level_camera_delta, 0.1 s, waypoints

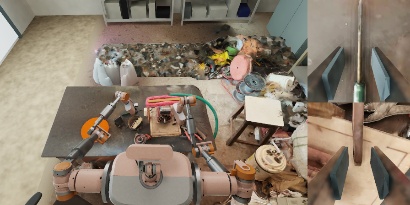R 140 1257 683, -4 100 3, 34 4 -94, 24. L -195 1328 831, 33 94 10, 29 0 -96, 30. Camera 1345, -2 82 57, 100 3 0

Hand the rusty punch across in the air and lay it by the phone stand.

R500503502500499500499 L500500500501500500499
